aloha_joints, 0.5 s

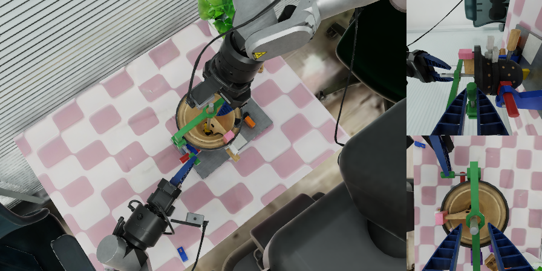R joints -110 -49 96 -95 65 -54 59, 379 9 251, 0 33 -94, 100 6 2, 43. L joints -3 50 -28 -81 158 62 -50, 315 126 174, 33 -95 1, 1 0 -100, 14. Camera 153 208 1120, 20 -15 -97, -59 -81 0
[-0.061, 0.866, -0.489, -1.413, 2.752, 1.078, -0.874, 0.14, -1.912, -0.851, 1.681, -1.657, 1.134, -0.938, 1.025, 0.42]

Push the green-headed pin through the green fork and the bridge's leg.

[-0.095, 0.857, -0.492, -1.377, 2.751, 1.088, -0.887, 0.00, -1.912, -0.851, 1.681, -1.657, 1.134, -0.938, 1.025, 0.41]
